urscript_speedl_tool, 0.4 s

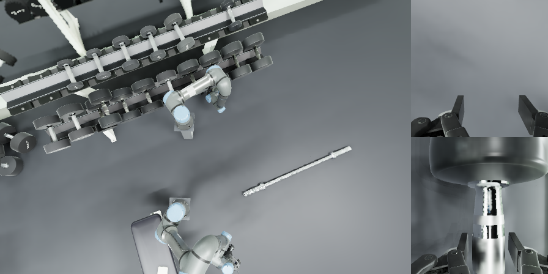R 20 2221 1042, -47 71 53, -30 -69 66, 46. L 176 1885 -501, 10 98 14, -60 17 -78, 62. Camera 2266, 0 98 21, 100 0 0

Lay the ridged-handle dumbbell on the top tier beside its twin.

speedl(in_tool([0.001, 0.003, -0.005, 0.00, 0.00, 0.00]), a=5) # right
rq_move(255) # right
speedl(in_tool([0.000, 0.000, 0.000, 0.00, 0.00, 0.00]), a=5) # left
rq_move(75) # left
